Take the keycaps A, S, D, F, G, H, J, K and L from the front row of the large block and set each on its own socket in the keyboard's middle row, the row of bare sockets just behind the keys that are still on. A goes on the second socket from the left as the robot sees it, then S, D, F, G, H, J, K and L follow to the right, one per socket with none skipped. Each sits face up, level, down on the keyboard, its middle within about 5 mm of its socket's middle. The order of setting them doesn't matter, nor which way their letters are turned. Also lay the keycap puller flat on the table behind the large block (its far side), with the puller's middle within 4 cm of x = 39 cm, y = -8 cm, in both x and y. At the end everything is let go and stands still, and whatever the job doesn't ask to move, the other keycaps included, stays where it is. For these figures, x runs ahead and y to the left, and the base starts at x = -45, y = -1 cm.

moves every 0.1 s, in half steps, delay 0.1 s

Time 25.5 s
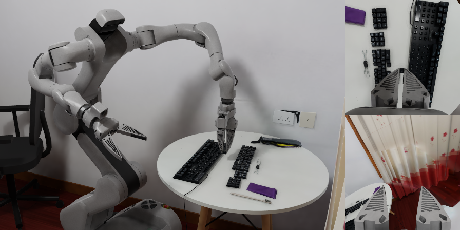C521 R466654569577533445437527428119e356614687 L561701665500600501408499539013e539561723 E500544

L391494524500506500500e497514550
L388510533501506502500
L431522522
L478532510
L498528501
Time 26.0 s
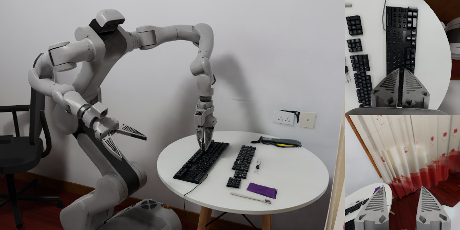C521 R466654569577533445437527428119e356614687 L539701670500600501410499543013e538563732 E500544

L501518497
L502508496
L502504496e500494493
L502502496e500492493
L504496492
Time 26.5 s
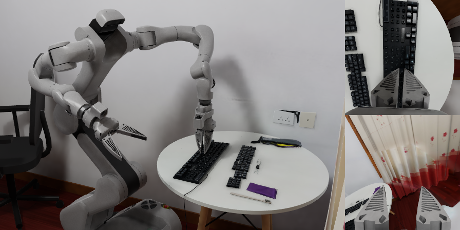C521 R466654569577533445437527428119e356614687 L538705671499600502410499543013e539565730 E500544

L504498495
L502500496
hold
hold
hold
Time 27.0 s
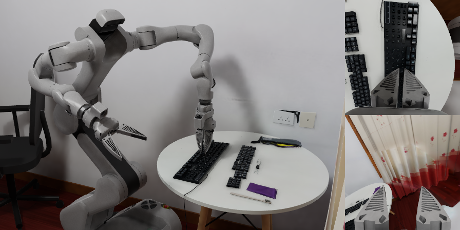C521 R466654569577533445437527428119e356614687 L539704670500600501410499543013e539564730 E500544

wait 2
L498506501
L497510502
L497514502
L497514502
L497510502500500500514
L498506501500500500511
L497504502500500500506e499488488
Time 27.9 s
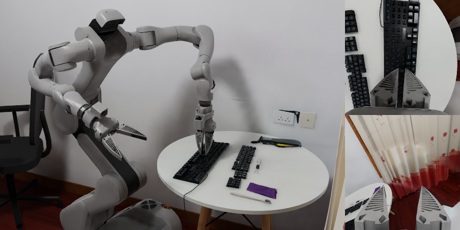C521 R466654569577533445437527428119e356614687 L539706670500600501410500543020e539565730 E500544

L497502502e501484487
L507486493
L508480494
L529484497502496499500
L553486496502494499500
